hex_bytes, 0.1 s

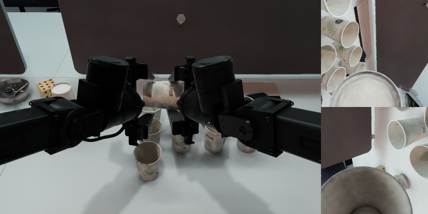R 23 360 459, -42 42 81, -1 89 -46, 67. L -22 362 457, 43 43 80, 1 -88 47, 79. Camera 583, 0 65 76, 100 0 0

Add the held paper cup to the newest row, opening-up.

8077FA7EC8047FC7E853E8358097A57F67FE8030F4
